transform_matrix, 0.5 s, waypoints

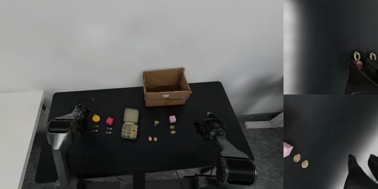R 239 -369 139, 15 -21 -97, -79 -61 1, 26. L 348 342 20, -7 28 -96, 99 12 -4, 22. Camera -80 -5 1050, 55 -4 -83, -5 -100 1
right matrix: 0.588 -0.795 0.148 0.239 -0.767 -0.607 -0.207 -0.369 0.254 0.008 -0.967 0.139; gripper: 0.026
left matrix: -0.102 0.992 -0.068 0.348 0.953 0.117 0.279 0.342 0.285 -0.036 -0.958 0.020; gripper: 0.022

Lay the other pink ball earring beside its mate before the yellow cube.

right matrix: 0.588 -0.795 0.148 0.239 -0.768 -0.607 -0.207 -0.369 0.254 0.008 -0.967 0.139; gripper: 0.025
left matrix: -0.008 0.998 -0.059 0.322 0.967 0.022 0.255 0.374 0.256 -0.055 -0.965 0.083; gripper: 0.021
